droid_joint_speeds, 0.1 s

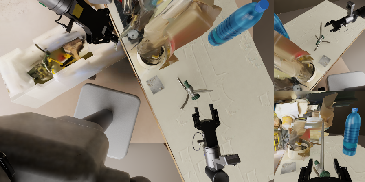R joints -74 45 29 -90 77 -51 61, 221 -427 126, 89 45 5, 46 -89 0, 49. L joints -109 39 94 -109 -79 46 -39, 332 -68 298, -6 -63 -77, -100 9 1, 0. Camera 194 -151 717, 5 -3 -100, 26 -96 4

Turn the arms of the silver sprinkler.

done
